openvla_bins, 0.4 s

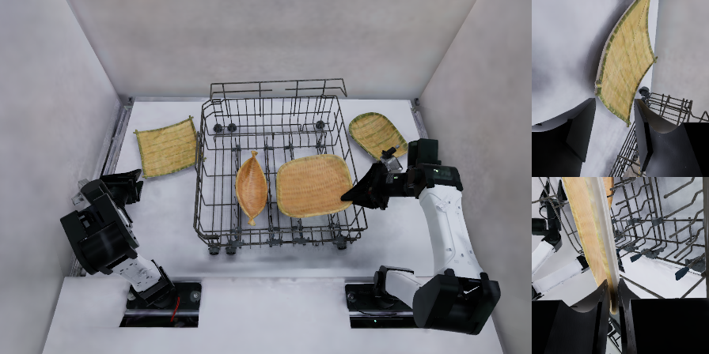R 210 51 830, -73 4 68, 54 64 54, 7. L -412 4 1034, -13 -54 83, 8 -84 -54, 41. Camera 952, 1 -53 -85

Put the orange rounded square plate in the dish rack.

128 139 142 125 129 127 0 128 128 128 128 128 128 116
